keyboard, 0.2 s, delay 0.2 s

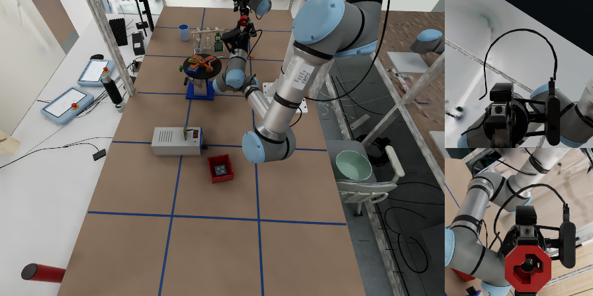R 85 541 1111, -15 31 -94, -51 -84 -20, 62. L 105 541 1053, 15 -31 94, 85 -45 -28, 46. Camera 1048, 1 83 55, 100 -1 0

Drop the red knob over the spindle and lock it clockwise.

R> d5 r2 s5 L> x40
